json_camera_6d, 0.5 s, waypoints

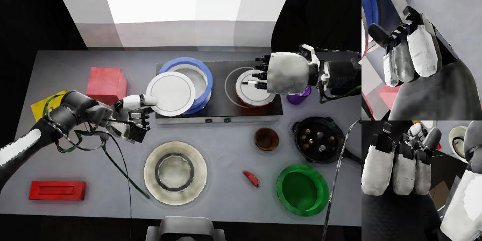R 213 -96 727, -32 49 81, 95 16 27, 36, tips 44 103 67, 46 40 73, 26 75 5, 39 74 -10, 51 73 -28. L -80 -44 808, 77 -54 34, -9 45 89, 23, tips 19 -96 76, 19 -47 77, 18 -73 13, 35 -73 3, 51 -72 -7. Camera 870, -4 -36 -93
{"right": {"position": [0.213, -0.096, 0.727], "rotation": [0.003, -0.857, 0.515, 0.949, 0.165, 0.269], "gripper": 0.036, "thumb": [0.044, 0.103, 0.067], "index": [0.046, 0.040, 0.073], "middle": [0.026, 0.075, 0.005], "ring": [0.039, 0.074, -0.010], "little": [0.051, 0.073, -0.028]}, "left": {"position": [-0.080, -0.044, 0.808], "rotation": [0.632, 0.715, -0.297, -0.086, 0.446, 0.891], "gripper": 0.023, "thumb": [0.019, -0.096, 0.076], "index": [0.019, -0.047, 0.077], "middle": [0.018, -0.073, 0.013], "ring": [0.035, -0.073, 0.003], "little": [0.051, -0.072, -0.007]}}

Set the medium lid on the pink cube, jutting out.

{"right": {"position": [0.214, -0.096, 0.727], "rotation": [0.007, -0.857, 0.516, 0.949, 0.168, 0.267], "gripper": 0.042, "thumb": [0.044, 0.102, 0.067], "index": [0.046, 0.041, 0.073], "middle": [0.026, 0.075, 0.005], "ring": [0.039, 0.074, -0.010], "little": [0.051, 0.073, -0.028]}, "left": {"position": [-0.078, -0.048, 0.799], "rotation": [0.627, 0.720, -0.297, -0.090, 0.446, 0.891], "gripper": 0.000, "thumb": [0.020, -0.086, 0.073], "index": [0.020, -0.055, 0.074], "middle": [0.018, -0.073, 0.013], "ring": [0.035, -0.073, 0.003], "little": [0.051, -0.072, -0.007]}}
